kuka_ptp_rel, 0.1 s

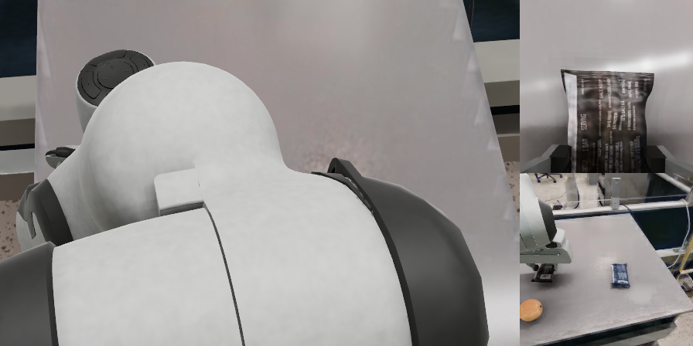R joints 9 31 11 -129 -11 158 74, 490 190 40, -3 1 -100, -1 -100 -1, 50. Camera 156 31 908, 41 4 -91, 9 -100 0

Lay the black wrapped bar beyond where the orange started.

PTP_REL {A1 0.48, A2 0.24, A3 -0.34, A4 -0.30, A5 -0.32, A6 0.74, A7 0.38}
GRIP(45.6)
